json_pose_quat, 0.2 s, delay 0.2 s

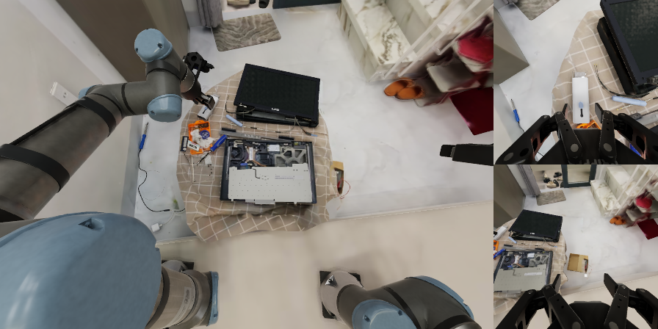R 374 -370 326, 48 -1 -88, 0 -100 1, 88. L 669 237 53, 24 -10 -97, -39 -92 -1, 61. Camera 228 23 628, 32 4 -95, 5 -100 -3
{"right": {"position": [0.374, -0.370, 0.326], "rotation": [0.005, 0.969, 0.000, 0.249], "gripper": 0.088}, "left": {"position": [0.669, 0.237, 0.053], "rotation": [0.023, 0.971, -0.199, 0.128], "gripper": 0.061}}

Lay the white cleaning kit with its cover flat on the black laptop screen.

{"left": {"position": [0.685, 0.230, 0.035], "rotation": [0.024, 0.971, -0.199, 0.127], "gripper": 0.062}}
